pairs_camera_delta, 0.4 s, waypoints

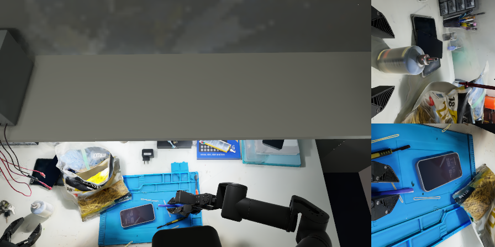R -64 356 1234, -70 29 66, 7 -89 46, 22. L -630 404 1161, 27 -57 78, 96 26 -14, 78. Camera 1296, -1 -45 -89

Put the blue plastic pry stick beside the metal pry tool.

R: position x=+17 y=-22 z=-38 rotation rx=+0.7 ry=-0.3 rz=+0.1 grip=+1 | L: position x=+0 y=+0 z=+0 rotation rx=+0.1 ry=+0.0 rz=+0.0 grip=+1
